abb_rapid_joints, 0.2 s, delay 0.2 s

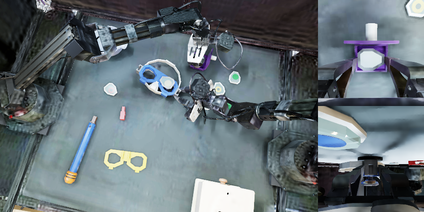R joints -20 20 48 -1 -41 1, 148 -37 30, 29 84 -47, -94 33 0, 26. L joints 33 58 -54 -10 73 37, 304 -84 26, -2 -27 -96, -100 7 0, 49. Camera -101 -10 727, 26 5 -96, 21 -98 1
T_ROB_R: MoveAbsJ [-19.9,19.9,47.5,-0.5,-40.7,0.5], vmax, fine, tool0;
T_ROB_R: g_MoveTo 25.8;
T_ROB_L: MoveAbsJ [32.8,58.5,-54.2,-9.8,72.7,36.6], vmax, fine, tool0;
T_ROB_L: g_MoveTo 48.9;

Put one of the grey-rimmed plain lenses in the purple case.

T_ROB_R: MoveAbsJ [-20.1,19.9,47.5,-0.6,-40.7,0.6], vmax, fine, tool0;
T_ROB_R: g_MoveTo 0.0;
T_ROB_L: MoveAbsJ [32.8,58.4,-54.2,-9.8,72.7,36.5], vmax, fine, tool0;
T_ROB_L: g_MoveTo 60.4;
